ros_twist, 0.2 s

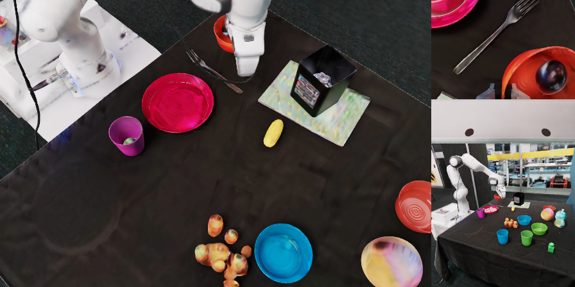R 374 232 100, -17 14 -97, -73 65 22, 3. Camera 749 -270 775, -31 34 -89, 74 67 0

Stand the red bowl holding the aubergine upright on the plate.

twist: {linear: {x: 0.009, y: -0.146, z: 0.013}, angular: {x: -0.02, y: 0.00, z: 0.01}}
gripper: {position: 0.000}
